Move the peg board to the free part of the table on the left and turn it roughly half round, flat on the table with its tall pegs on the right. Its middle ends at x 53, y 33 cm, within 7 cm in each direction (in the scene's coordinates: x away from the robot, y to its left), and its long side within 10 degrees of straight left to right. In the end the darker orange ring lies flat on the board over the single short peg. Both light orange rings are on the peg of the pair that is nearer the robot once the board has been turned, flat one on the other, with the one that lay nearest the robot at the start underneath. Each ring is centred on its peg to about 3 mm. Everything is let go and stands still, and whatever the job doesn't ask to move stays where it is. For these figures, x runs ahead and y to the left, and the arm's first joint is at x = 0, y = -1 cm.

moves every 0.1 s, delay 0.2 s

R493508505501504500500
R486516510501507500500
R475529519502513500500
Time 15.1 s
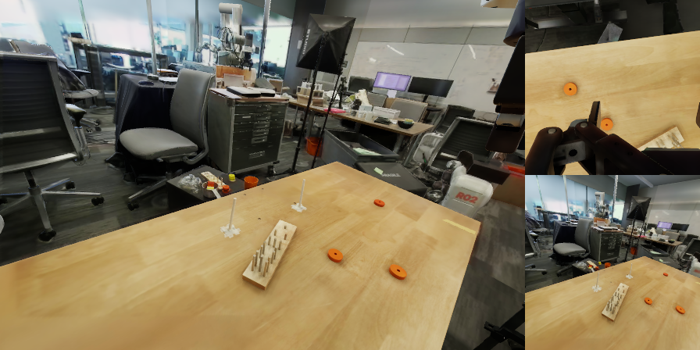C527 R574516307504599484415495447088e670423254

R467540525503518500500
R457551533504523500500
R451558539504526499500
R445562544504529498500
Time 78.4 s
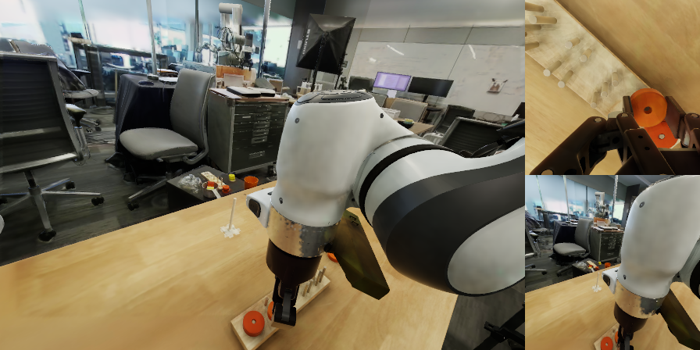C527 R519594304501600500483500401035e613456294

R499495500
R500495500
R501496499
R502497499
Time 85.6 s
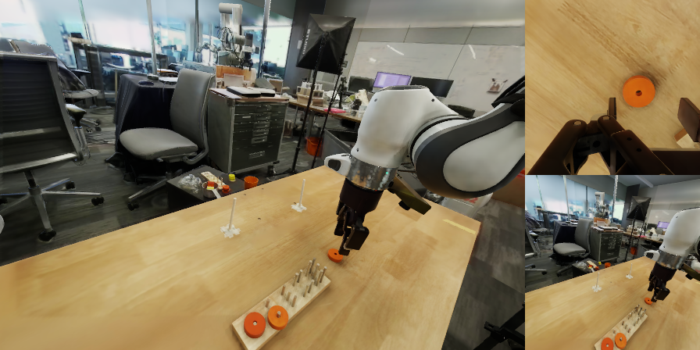C527 R559589344500600500485500401061e635444303

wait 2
R501512502
R502524504
R502531505
R500535506
R498528506
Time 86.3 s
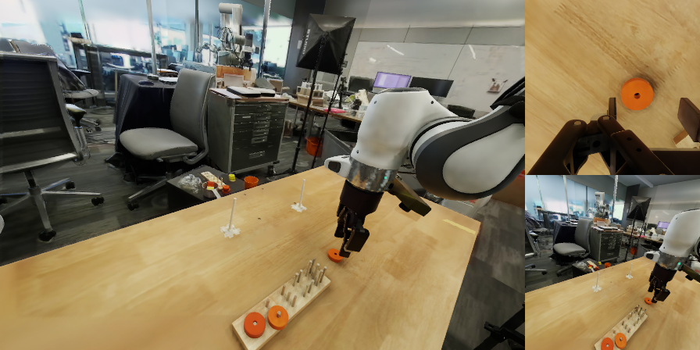C527 R560592344500600499484499401061e634446304

R496519507
R494511507
R493506509502498500500
R494504507
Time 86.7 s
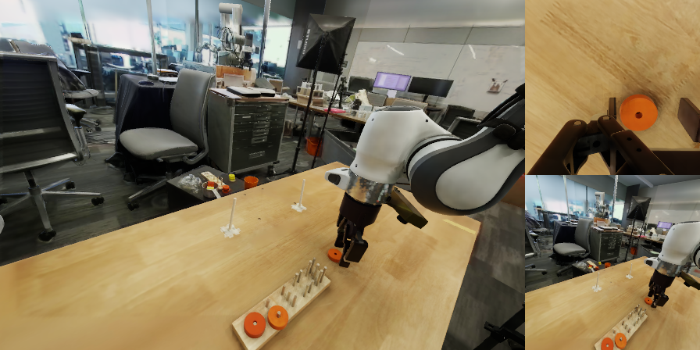C527 R561598344500600498484498401061e633449307

R495504504
R498504502501500499460
R499503500500501499460
R500501499500501500460
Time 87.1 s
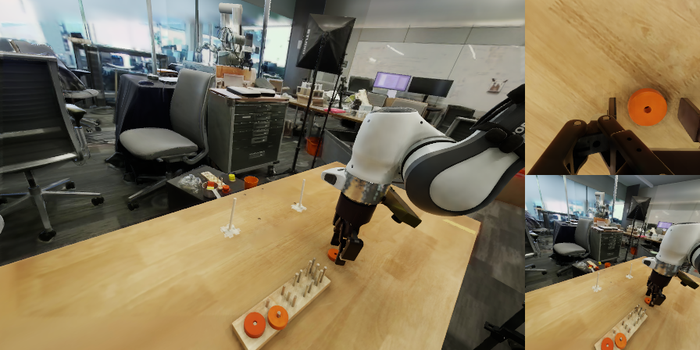C527 R560599346500600499486499401058e632450307

R501499499500501500460
R502498500500501500463
R502499499500501500465
R502499499500501500465
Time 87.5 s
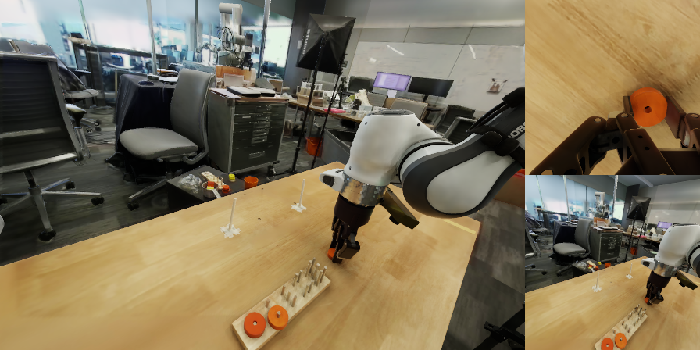C527 R559599346500600500485500401036e631451307

R502498499500500500465
R502499499
R502499499
R502499499
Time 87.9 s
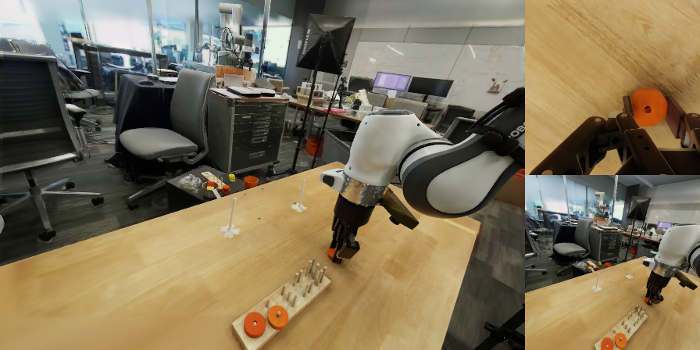C527 R560599346500600500485500401036e631450307

R502499499
R502499499
R502499499
R502499499
R502499499
R502499499
R502499499
R501499500
R501499500
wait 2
R498499500
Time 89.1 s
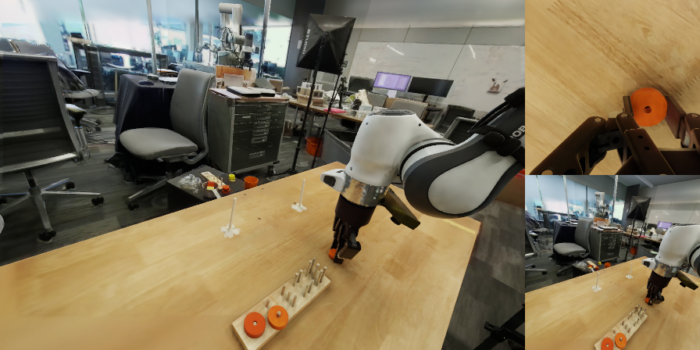C527 R560599345500600500485500401036e631450307

R498499500
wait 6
R500489500
R500479500
R498462497
R498450493
R486449476
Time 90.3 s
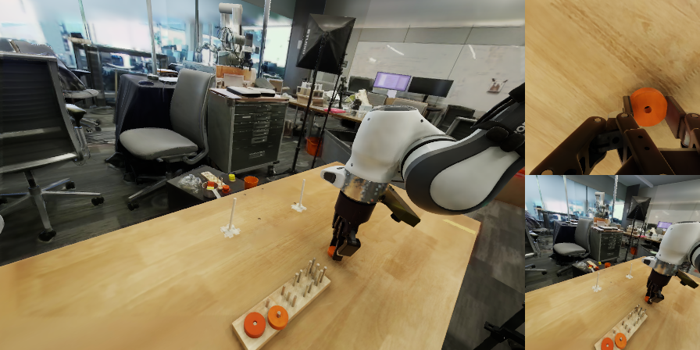C527 R558595346498600501485500401036e633448306

R474452460
R460469444498501498490
R451484434498502497490
R445496430498503497490
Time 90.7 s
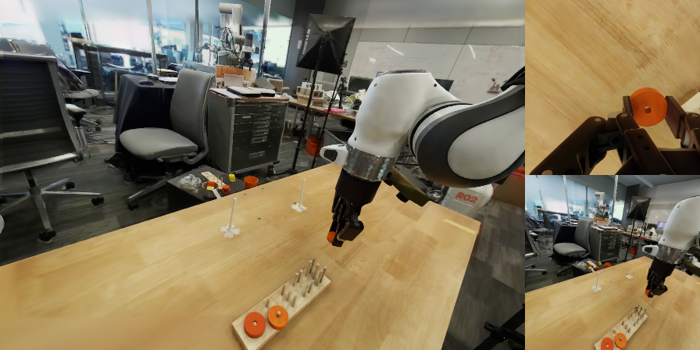C527 R551581339498600501487501401036e634442299

R440501431498503497490
R440504439498504498490
R441507445498504498490
R449516456498503498490
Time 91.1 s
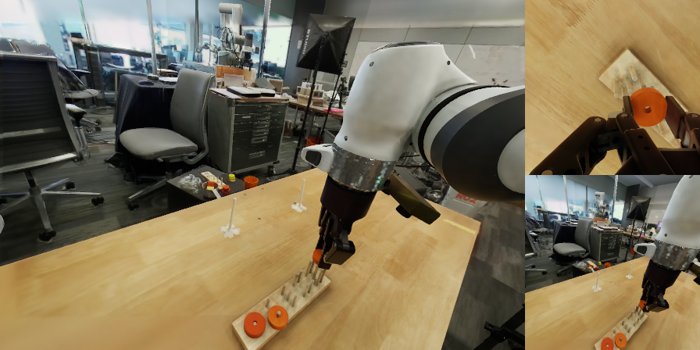C527 R535578318498600501488501401036e629442293

R456524465499503497490
R469530479499503497490
R479535491500503497490
R488531500500503497490
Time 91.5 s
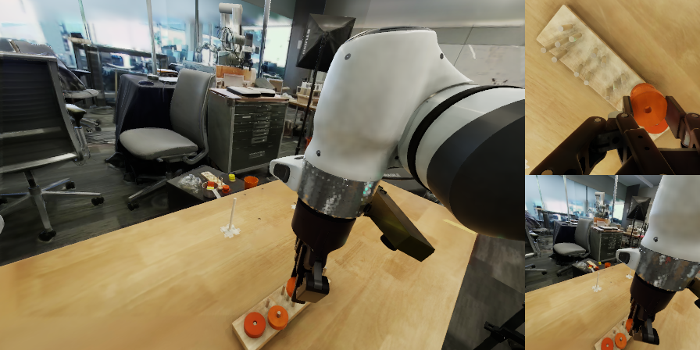C527 R523580304497600500487499401036e621447291

R491526504501503497490
R491519503501503498490
R490515502
R491512500
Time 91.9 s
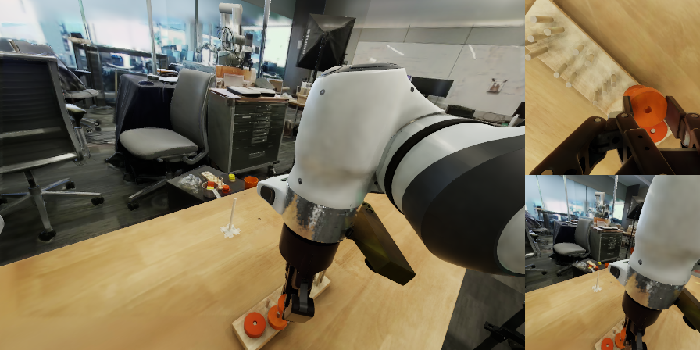C527 R522587304499600499487499401036e617451292

R491511500
R492510500
R492510501
R492509501
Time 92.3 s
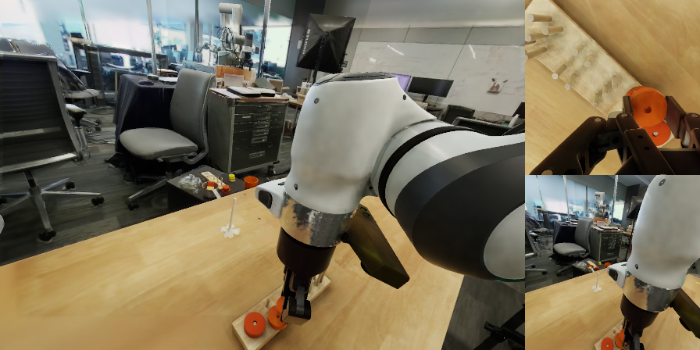C527 R522588304500600499486499401036e616452293

R492509501
R492509500
R492509500
R492508500
R494506500
R497503501
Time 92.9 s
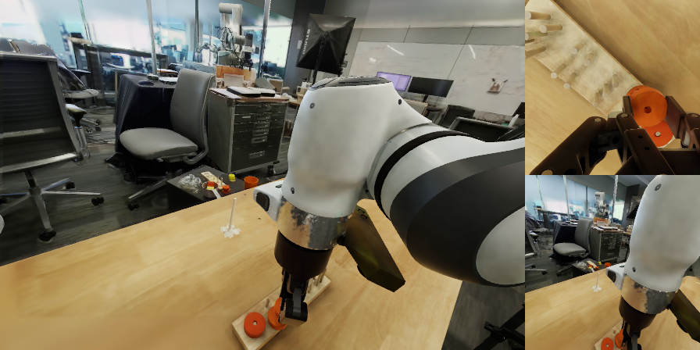C527 R521590304500600500485500401036e615453292

hold
R501498501
R502497501
R502498500
